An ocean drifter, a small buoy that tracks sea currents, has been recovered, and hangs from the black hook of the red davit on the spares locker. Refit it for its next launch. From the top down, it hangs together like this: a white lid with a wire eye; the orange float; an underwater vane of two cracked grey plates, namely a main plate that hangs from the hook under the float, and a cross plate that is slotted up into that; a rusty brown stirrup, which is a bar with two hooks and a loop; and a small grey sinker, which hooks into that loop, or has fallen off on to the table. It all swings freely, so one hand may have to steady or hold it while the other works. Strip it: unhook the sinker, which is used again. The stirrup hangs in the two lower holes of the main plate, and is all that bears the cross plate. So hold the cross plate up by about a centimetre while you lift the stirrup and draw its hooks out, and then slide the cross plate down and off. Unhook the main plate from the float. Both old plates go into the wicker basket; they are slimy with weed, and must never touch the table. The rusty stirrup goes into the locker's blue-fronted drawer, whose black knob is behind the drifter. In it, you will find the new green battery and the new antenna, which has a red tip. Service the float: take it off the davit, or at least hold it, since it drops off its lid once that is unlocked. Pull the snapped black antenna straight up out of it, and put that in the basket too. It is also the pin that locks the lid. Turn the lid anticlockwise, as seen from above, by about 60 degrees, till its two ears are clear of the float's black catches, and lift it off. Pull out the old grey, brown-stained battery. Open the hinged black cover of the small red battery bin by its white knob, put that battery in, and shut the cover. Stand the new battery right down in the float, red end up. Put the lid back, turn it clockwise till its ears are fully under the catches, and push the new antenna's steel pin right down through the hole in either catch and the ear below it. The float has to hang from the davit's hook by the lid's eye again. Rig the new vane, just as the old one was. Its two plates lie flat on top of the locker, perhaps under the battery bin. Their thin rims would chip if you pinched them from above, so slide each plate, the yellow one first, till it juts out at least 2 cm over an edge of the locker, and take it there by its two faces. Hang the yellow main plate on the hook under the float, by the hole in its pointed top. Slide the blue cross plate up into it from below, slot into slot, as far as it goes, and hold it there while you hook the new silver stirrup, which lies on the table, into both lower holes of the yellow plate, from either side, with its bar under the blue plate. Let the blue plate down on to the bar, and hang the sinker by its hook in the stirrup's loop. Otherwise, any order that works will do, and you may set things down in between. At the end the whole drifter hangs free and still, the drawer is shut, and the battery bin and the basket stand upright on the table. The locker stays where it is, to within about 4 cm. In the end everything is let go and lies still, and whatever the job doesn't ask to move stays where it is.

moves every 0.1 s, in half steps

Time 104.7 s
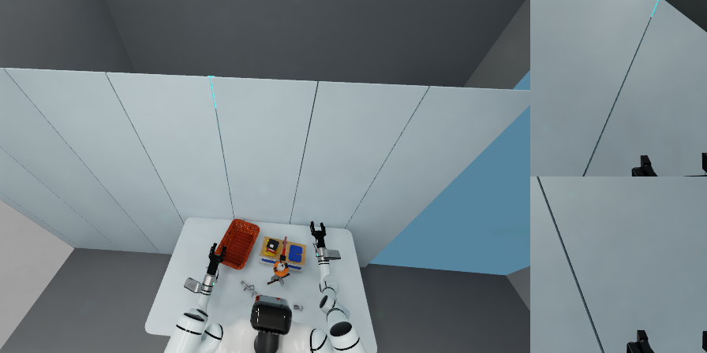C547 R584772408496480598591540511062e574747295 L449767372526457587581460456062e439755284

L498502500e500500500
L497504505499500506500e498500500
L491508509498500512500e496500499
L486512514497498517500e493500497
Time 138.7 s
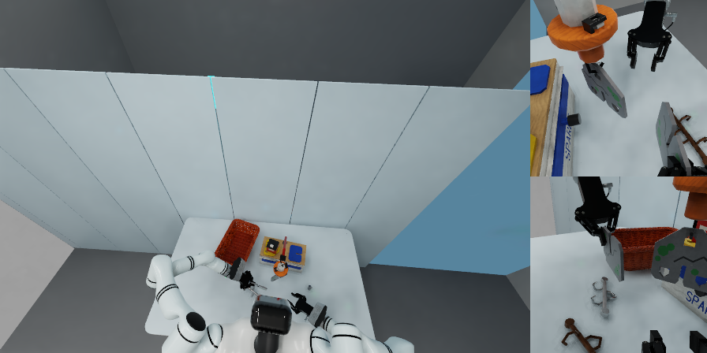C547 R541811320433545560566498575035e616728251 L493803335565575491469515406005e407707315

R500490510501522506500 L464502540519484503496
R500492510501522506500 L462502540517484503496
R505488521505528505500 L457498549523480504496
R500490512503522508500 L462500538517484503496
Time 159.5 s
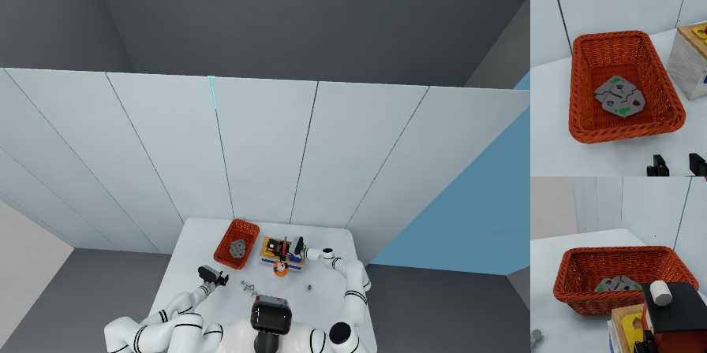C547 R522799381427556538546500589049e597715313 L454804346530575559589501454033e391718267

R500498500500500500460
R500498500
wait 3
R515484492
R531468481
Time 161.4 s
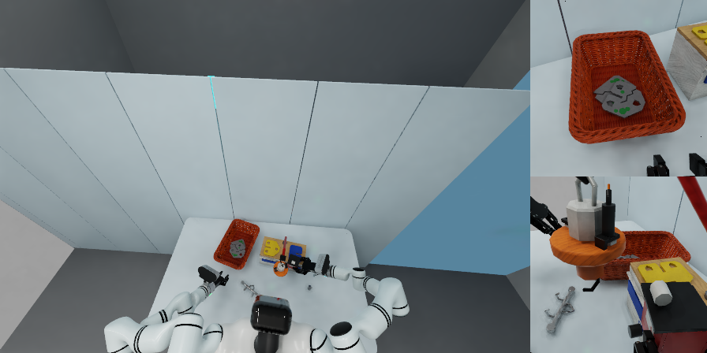C547 R551796356427557538546500589049e619706292 L454804346530575559589501454033e391718267

R516506459
R505512444
R508520438
R497522444
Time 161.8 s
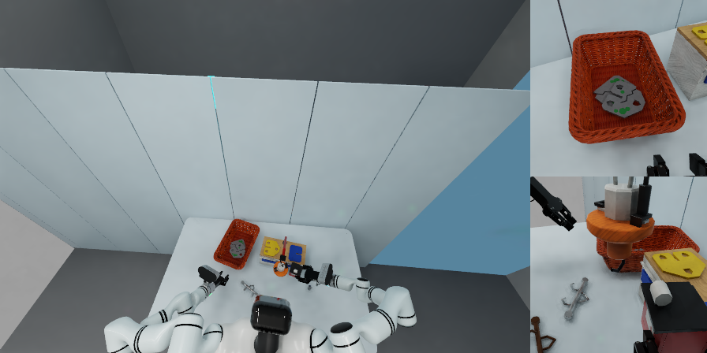C547 R552799346427557538545499589049e622707285 L454804346530575559589501454033e391718267

R481526446
R472532438
R477520459
R474518462e498518486
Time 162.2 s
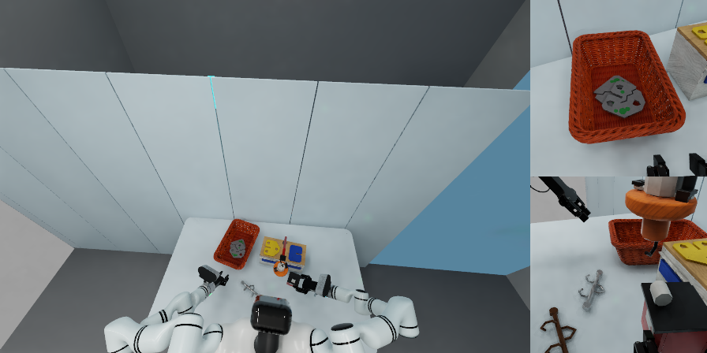C547 R549804336427557538546499589049e623712279 L454804346530575559589501454033e391718267

R467524457e497524482
R456532442
R446528454499500504490
R436522464499496504490
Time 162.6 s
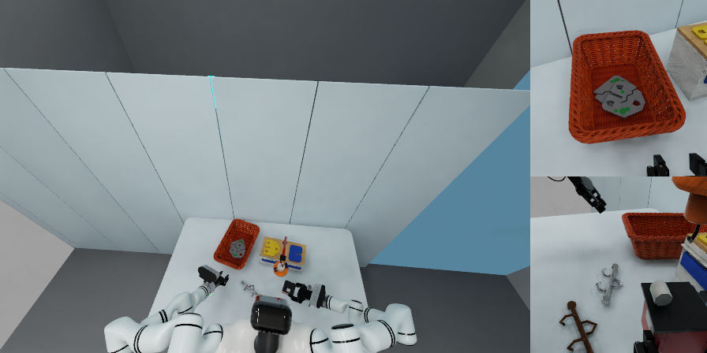C547 R541811327427557537545499589049e622718275 L454804346530575559589501454033e391718267

R435516474499496504490
R431512485501494504490
R424512492501494504490
R414508495501492504490
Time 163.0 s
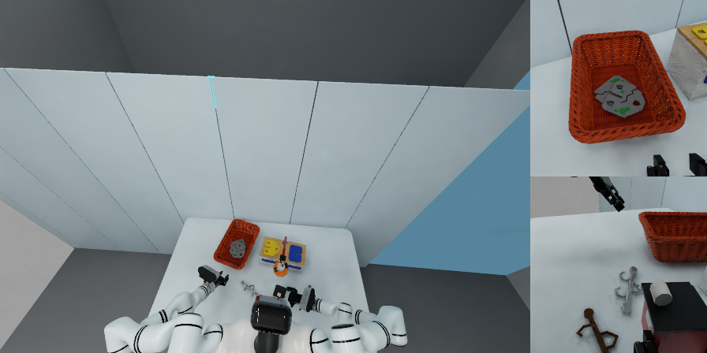C547 R529815323425557534542500591049e618725275 L454804346530575559589501454033e391718267

R439500499501494504490e481522523
R441498499501494504490e480520525
R433504500498494502490
R417506497501492504490
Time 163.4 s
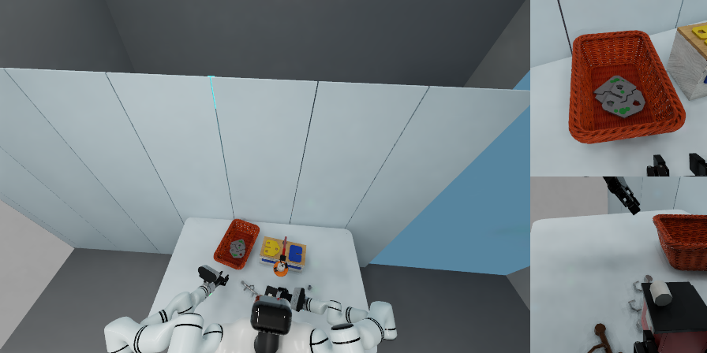C547 R517817323424557531538500593049e613730280 L454804346530575559589501454033e391718267

R439502498501494504490
R441502499500494502490
R431506501500494502490
R415506501501494504490
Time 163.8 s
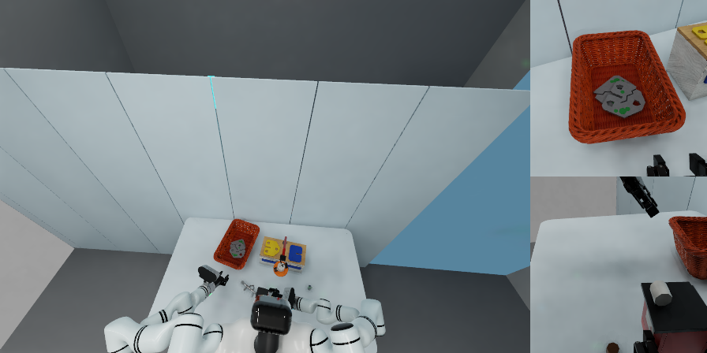C547 R506819323423557528534500594049e607736283 L454804346530575559589501454033e391718267

R439500499
R441502499
R431508501
R417506497
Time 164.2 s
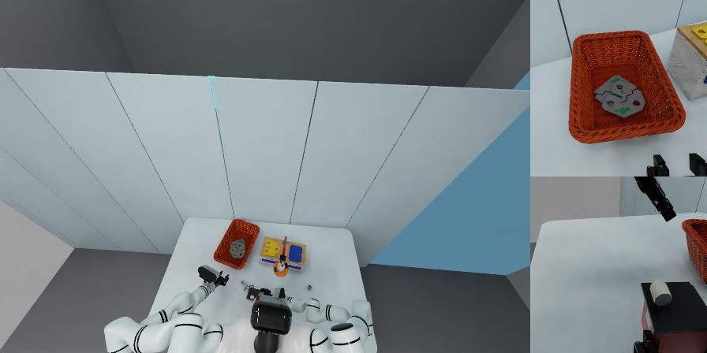C547 R494822323422557527533500594049e599742284 L454804346530575559589501454033e391718267

R439500498
R441502497
R431508501
R415506497
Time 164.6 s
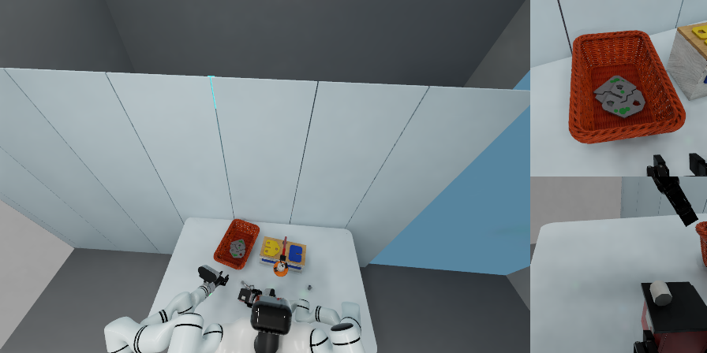C547 R483824323423557527533500594049e589748283 L454804346530575559589501454033e391718267

R437500496
R445512501
R444532507
R438536506
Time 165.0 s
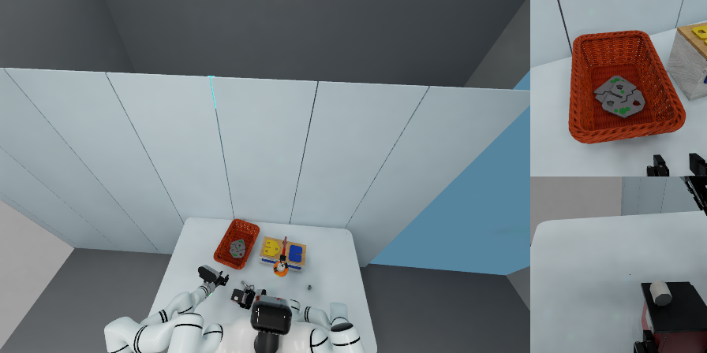C547 R473830323423557527534500594049e579751284 L454804346530575559589501454033e391718267

R449522500
R469516497
R486508498500498502514
R490500500500498502514
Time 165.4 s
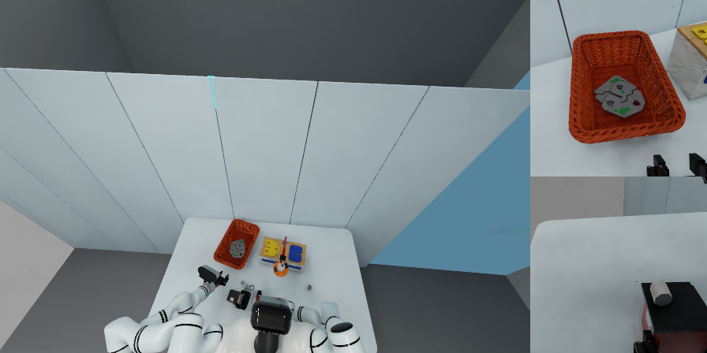C547 R468833323422556527533500595054e571752285 L454804346530575559589501454033e391718267

R496500499500500500512
hold
hold
hold
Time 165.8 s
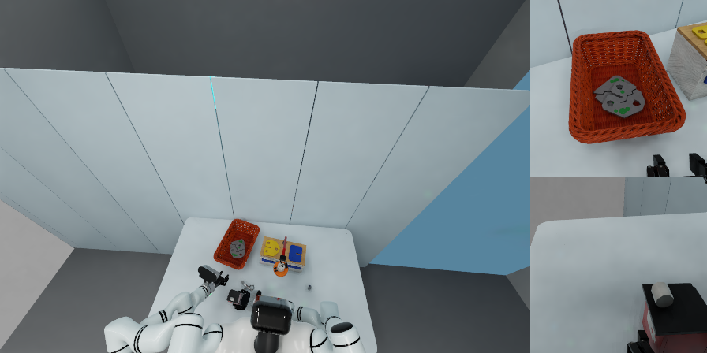C547 R468833323422556527533500595061e572752285 L454804346530575559589501454033e391718267

hold
R521486493
R542472485
R559468487
R563472488
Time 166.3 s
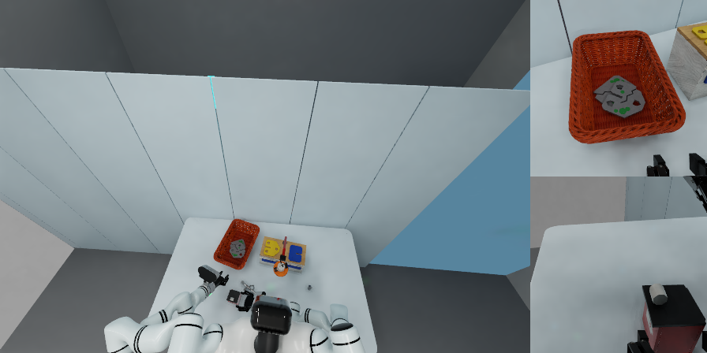C547 R474827320421555526532501595061e581751282 L454804346530575559589501454033e391718267

R569474501495508505475
R577480514488516512475
R574490517487518510483
R569488515487518510500 L506504487490498504500
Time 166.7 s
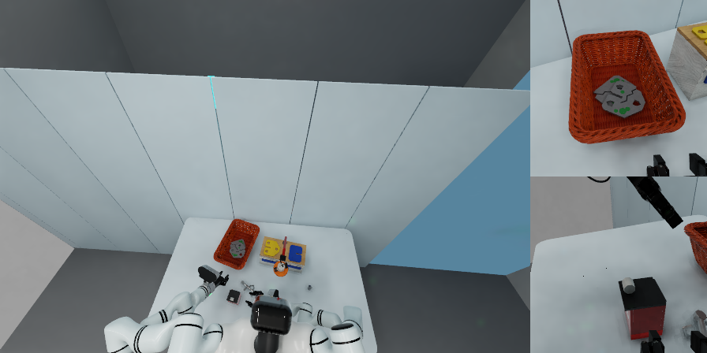C547 R487823322420551530541510591037e593747280 L454804345529576558589501455033e391718268

R571482515486520514500 L512508474479494507500
R567486516488516512500 L514504475481496507500
R567488516488518512500e540474498 L514504473479496507500
R570486517486522514500 L515508465473494508500
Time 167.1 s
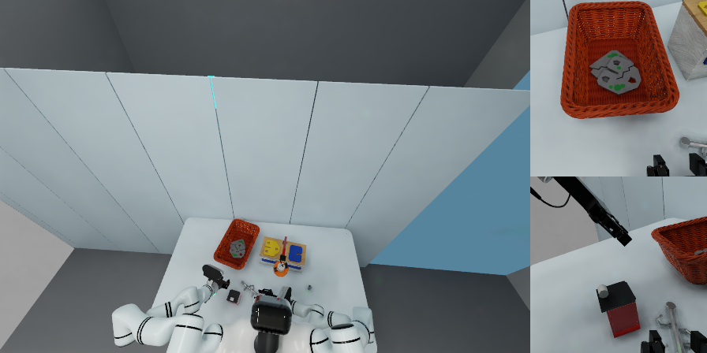C547 R499819325419546536551524583037e600743278 L456806339522586546592498460033e392719278

R555492516487518510500 L517502477481498505500
R555498514488518512500 L517504477481498505500
R561494515484522517500 L515508467473494510500
R570500517480526517500 L525506464472494513500
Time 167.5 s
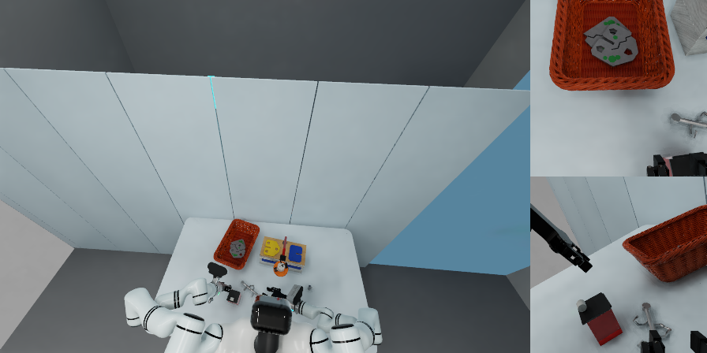C547 R510817328420541544559539571037e605740276 L458807332515594531593497464033e396720291

R568500518481526519500 L529504463474494512500
R565500516483526519500e511500466 L524508460474492512500
R565500516482526517500e510500460 L524508458472492513500
R559502513482526517500 L526508457469494511500
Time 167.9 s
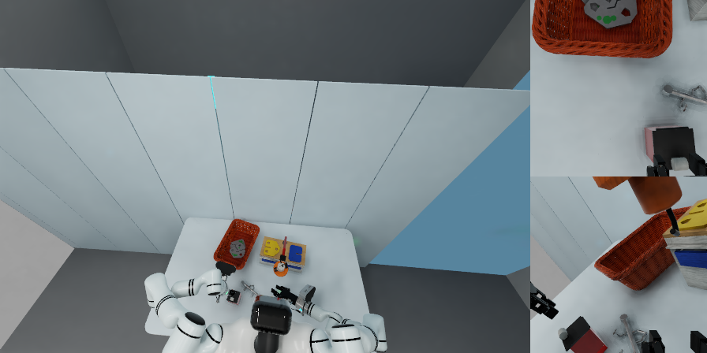C547 R522816332423536553563556553037e607740271 L462809323504599511596499471033e406724305

R555502516481526519500 L528506459469494511500
R545498525481526519500 L517502477481496507500
R537500529482526517500 L511500492
R526500534483526519500e490512477 L500500500
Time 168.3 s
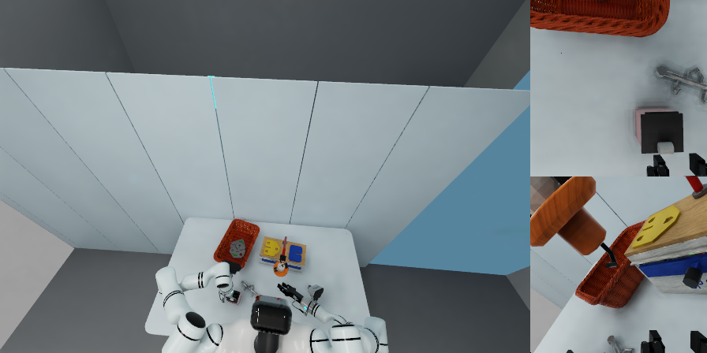C547 R530816337429534562562571532037e607740269 L464810319500600500596500474033e413725311

R518500538481526521500e487514480
R509504533481524519500
R510502535481526519500
R510500535483524519500
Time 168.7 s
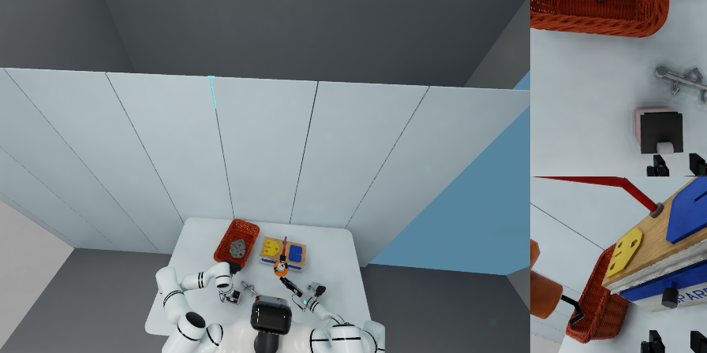C547 R533816345436533570555583511037e605742266 L465810319500600500596500474033e413725311

R506500527486520516500
R504500524490516512500
R502500514493510507500
R502500510493508507500
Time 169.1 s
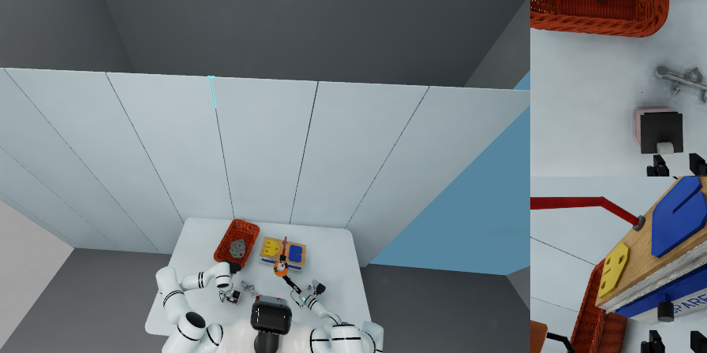C547 R534816349441533574549587500037e603743266 L465810319500600500596500474033e413725311

R504500512493508507500
R502498514493508507500
R502498514493508507500
R502498514495508507500
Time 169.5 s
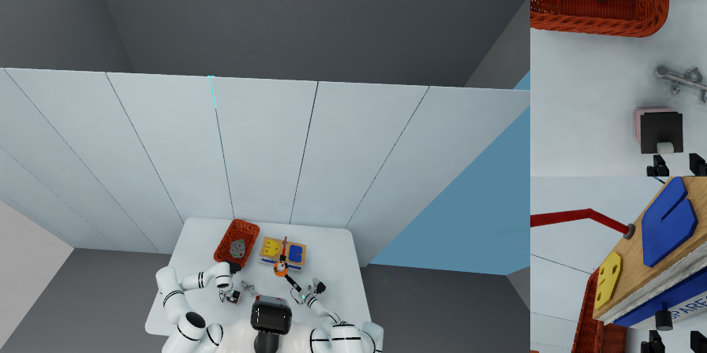C547 R535816351444534575545589493037e603744266 L465810319500600500596500474033e413725311

R502500514495508507500
R501500508497506505500
hold
hold
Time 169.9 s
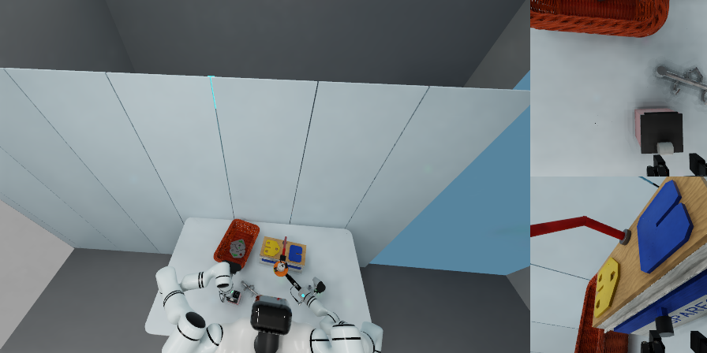C547 R535816353445534576542590490037e602744266 L465810319500600500596500474033e413726311

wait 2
R485510521 L500530502
R470518543 L503560504500502500500
R471510535 L506546499
R477504524 L506530497
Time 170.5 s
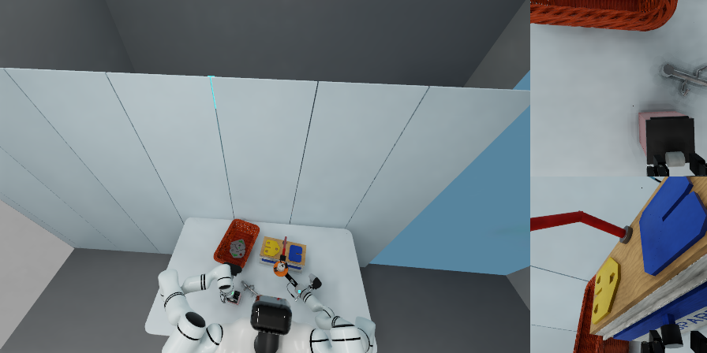C547 R532819358445534577542590490037e598747271 L464818320499600500596501473033e414728309

R483508521 L504530499
R486504514500498500464 L504520497500500498481
R493498507500498500464 L506506497500500498481
R500500502500500500476 L504502499500500500487
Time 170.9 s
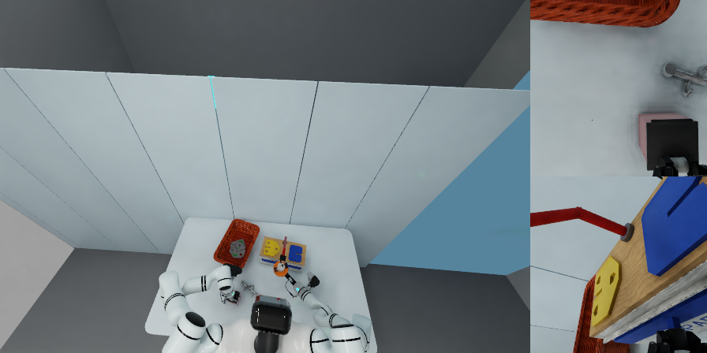C547 R530819360445534576542590490021e596747273 L464821320500600500596500472018e414730308

R500502500500500500479
R500502500500500500479
R500502500500500498479
R495502479 L503488504500500498507
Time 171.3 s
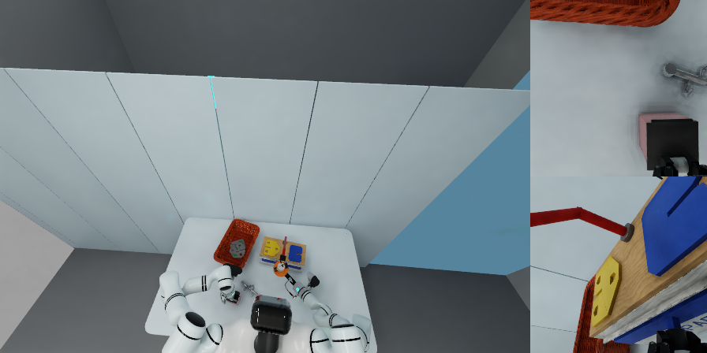C547 R530819360445534577542590490021e596748272 L464821320500600500596500473018e414730308

R491502457 L506476509
R487502441 L506470515
R486502439 L507474519
R486502439 L507478521
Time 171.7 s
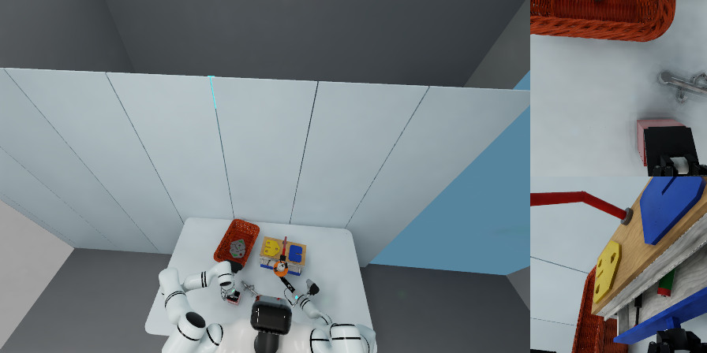C547 R527819350446534577543590490021e596748264 L465816323500600500596500473018e415727311

R486502439 L508480525
R487502443 L509484529
R488502449 L511488531
R491502459 L511494531
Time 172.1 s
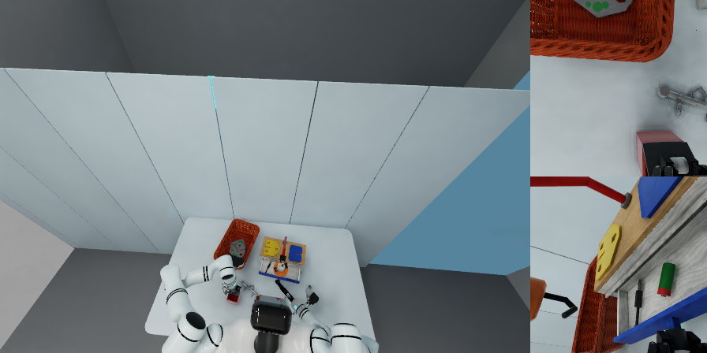C547 R525819340446534577543590490021e596748256 L467813329500600500596500473018e417725314

R493502467 L511498531
R495502483 L513502530
R499502492 L515504532
R499502496500500500515 L511502519502500500516
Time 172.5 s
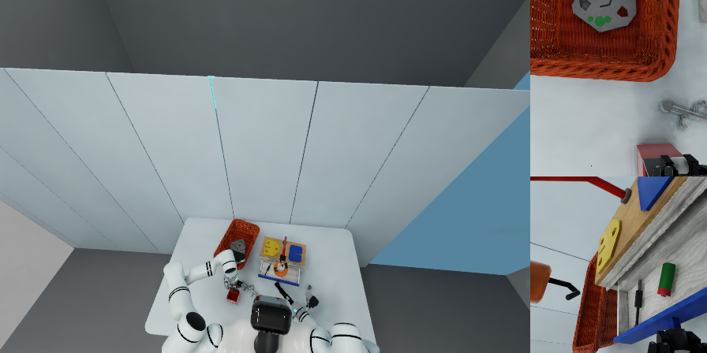C547 R524819337446534577543590490022e595748254 L468814334500600500596500473020e419724316

R499502496500500500515 L509500507502500500516
R499502496500498500514 L506500501500502498511
hold
hold
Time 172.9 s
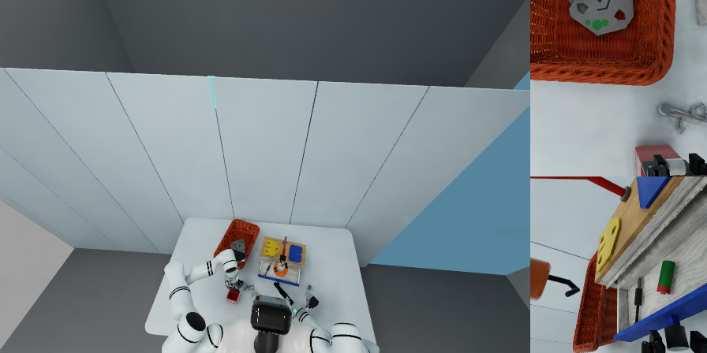C547 R524820337445534576543590490036e596748253 L469814335500600500596500472033e420724317

hold
hold
R512486486 L503470504
R522472470 L503440508
R530470461 L502426512
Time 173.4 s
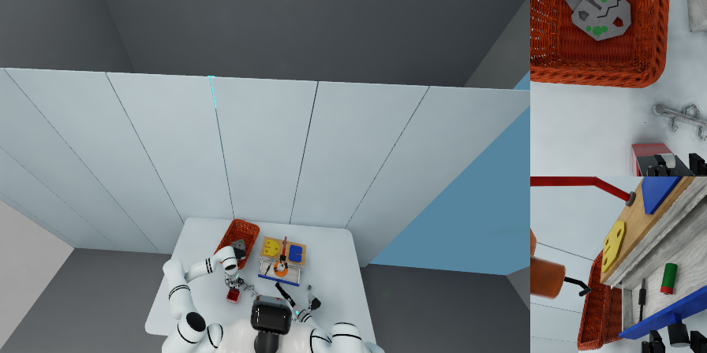C547 R526816334445534576542590491036e599745251 L470806335501600500596499472033e419722318

R520484473 L499454508
R515486490511492492510 L503486495511508494493
R512478500522482484510 L509504480520516485493
R515474506527478481507 L510508472521520480495
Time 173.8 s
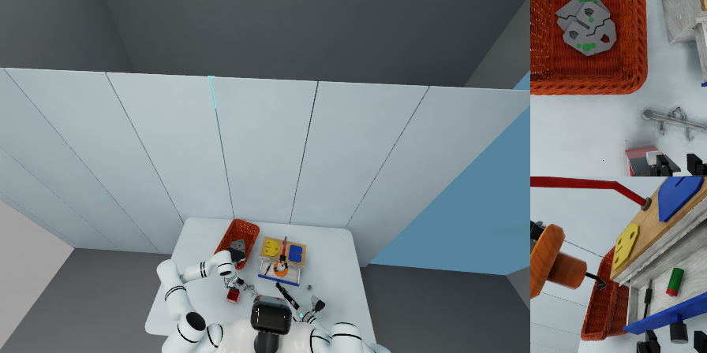C547 R529811332441530575549587503045e603742250 L472803334508599509593495464027e414720314

R515472506529478481500 L506508477523518480500
R513474504529478481500 L508508476523518480500
R513472506527478481500 L508508474522518482500
R513474504527478481500 L508508474517518479500
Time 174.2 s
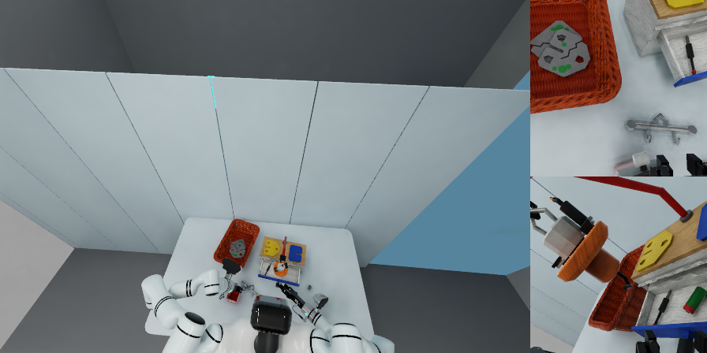C547 R532806333433523571557577528046e607740256 L475804330525594523586489450027e403723300

R515474506529478481500 L508508474512520476500
R513474504529478479500 L502508477515516477500
R513472506529478481500 L503506479519514479500
R515472506527478481500 L506506475524512484500
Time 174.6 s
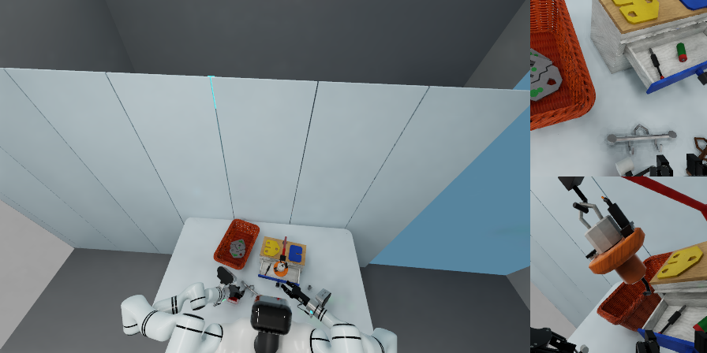C547 R534800333425519564560561552046e611737261 L477804326543585530576484437027e394721281

R515474508529478481500 L504508475527508490500
R515472508529476481500 L511508470526512486500
R513472506529478481500 L514508472523516480500
R513472508529478481500 L508510472521516480500
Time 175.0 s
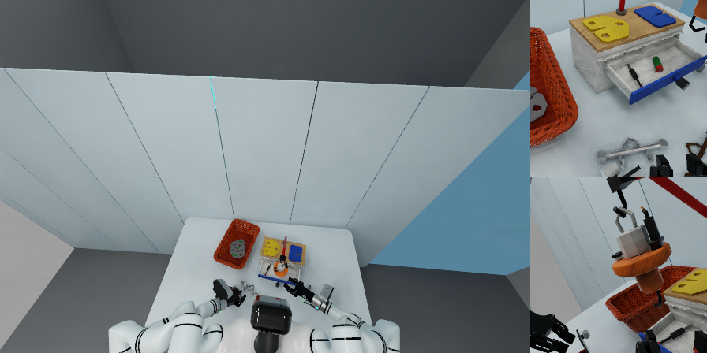C547 R536795334418517555557541572046e614733266 L480805321556572540567489426027e392721264

R515474506527478481500 L510506472521518480500
R515472508529478479500 L512506472523518480500
R515472506529478481500 L512506474523518482500
R513470506529478481500e515464542 L509502482512510488500
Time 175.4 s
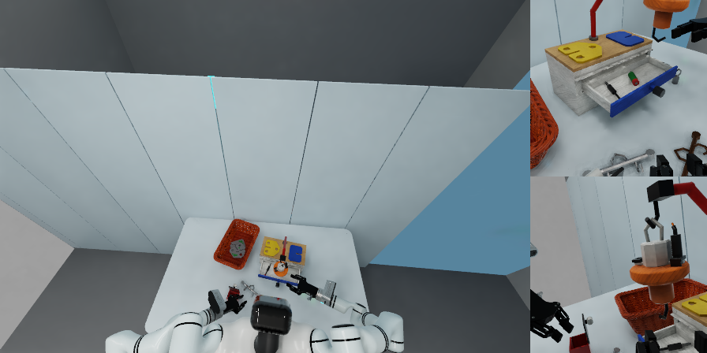C547 R539790334413518545548517586046e617728272 L482807316569558543556494418027e393721258

R515472508529478481500e515460546 L505498493503504495500
R508468513519486489500
R501470516507494495500
R493476509504496497500
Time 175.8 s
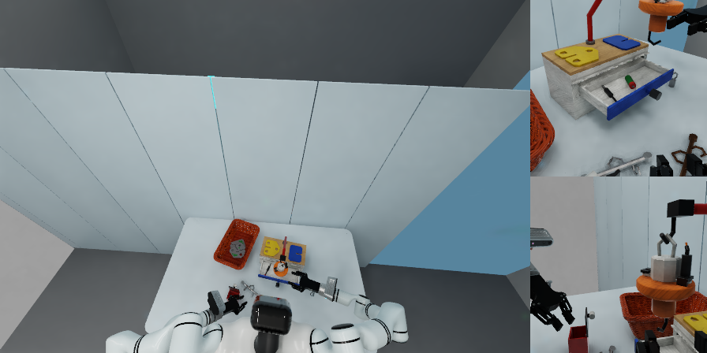C547 R540784336410520540541504591046e619722277 L483806316570557542555493417027e393721258

R496480511
R497486509504498497500
R499486506
R499486506
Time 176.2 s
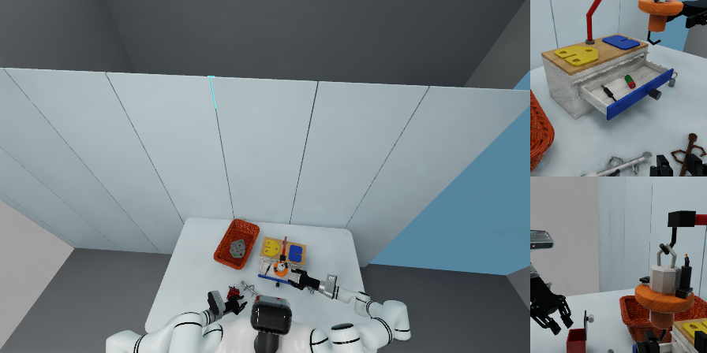C547 R539782337410520539540502592046e620719278 L483806316570557542555493417027e393721258

R497486507502498498500
R497486507
R499490506
R501496504
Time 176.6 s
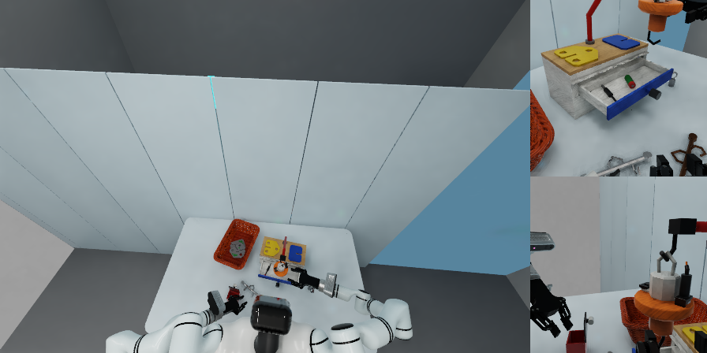C547 R539780338410521538539501592046e621717279 L483806316570557542555493417027e393721258

hold
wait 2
R472506513 L500500498
R445512523 L501500496
R435510522500500500500 L501500494498498498500
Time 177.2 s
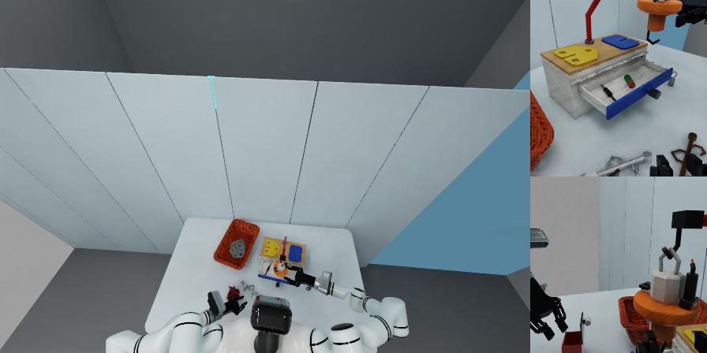C547 R535781340410522538540501592046e620719280 L482807316570557542555494417027e393721258

R442508519 L501500494
R448508518
R467502511500498502460
R484498502500498502460
